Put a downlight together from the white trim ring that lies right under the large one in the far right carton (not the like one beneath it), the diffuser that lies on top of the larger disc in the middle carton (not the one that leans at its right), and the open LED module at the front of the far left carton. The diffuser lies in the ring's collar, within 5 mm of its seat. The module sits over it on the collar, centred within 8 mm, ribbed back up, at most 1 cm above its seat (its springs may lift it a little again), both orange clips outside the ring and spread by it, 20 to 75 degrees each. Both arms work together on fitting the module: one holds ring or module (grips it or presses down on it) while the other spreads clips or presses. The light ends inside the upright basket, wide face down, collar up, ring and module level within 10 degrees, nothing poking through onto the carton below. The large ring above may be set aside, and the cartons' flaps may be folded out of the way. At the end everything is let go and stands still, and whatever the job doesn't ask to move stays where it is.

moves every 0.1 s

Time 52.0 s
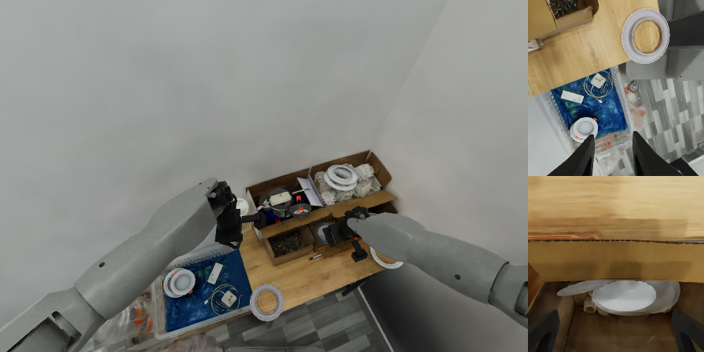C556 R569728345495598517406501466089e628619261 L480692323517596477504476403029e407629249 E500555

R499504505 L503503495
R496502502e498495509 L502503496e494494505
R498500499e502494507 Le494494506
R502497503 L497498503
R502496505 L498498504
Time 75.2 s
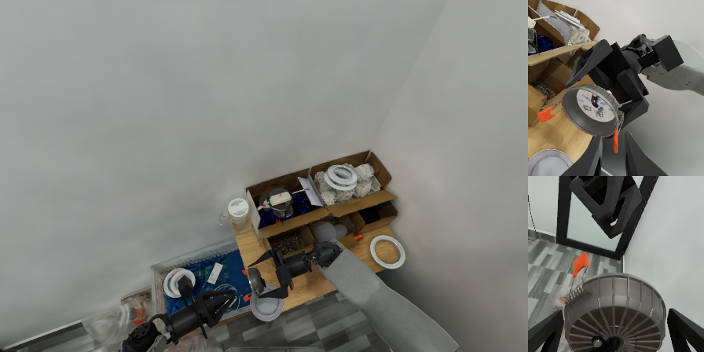C556 R493693296409529470462470587082e599645226 L482682287586510550544437436015e418627165 E500555

R506512497509491485490 L498512494494490496493
R505512497510491485490 L496515494493491496500
R506511499510492486490 L494523492491494496507
R506511499510492486490 L492528491490496494508
R506512498510491486490 L491530490490496494514
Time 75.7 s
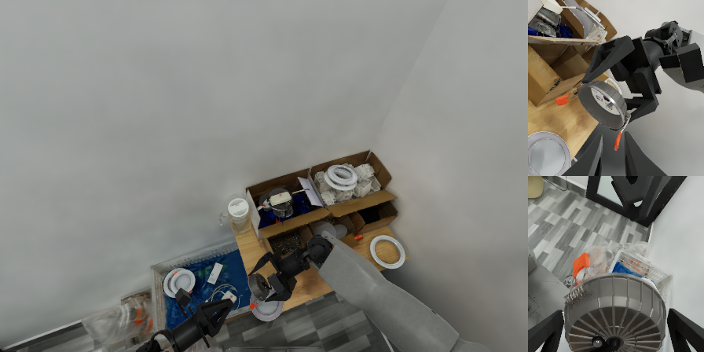C556 R496701294426557464441470575082e602644231 L479692283580511559546426451019e424627161 E500555

R505512498510491487490 L492529491490496493510
R504510499511492487490 L494526493491496492513
R505511499511492487490 L493527494491496493509
R505511499511491487490 L493526494491496493512
R506512499511491487490 L493525493491496492509
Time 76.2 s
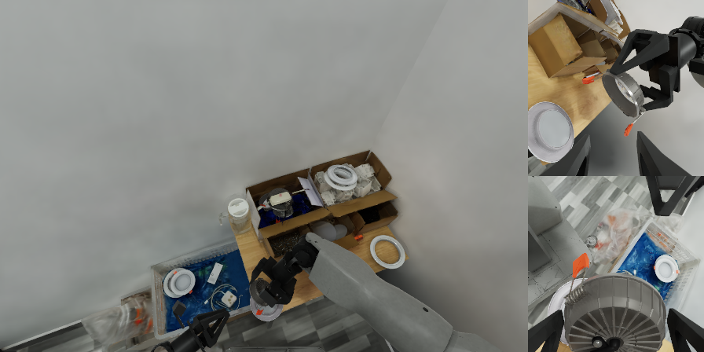C556 R499708292448579466423474558082e602643235 L475705279577510563538413468038e429630162 E500555

R505511500512491488490 L494525494492496492512
R504511501512491489490 L494526494492496492509
R504512500512491489490 L497527496492497492513
R503512501513491489490 L499528497492498491509
R502511501513491489490 L503528500492500491505
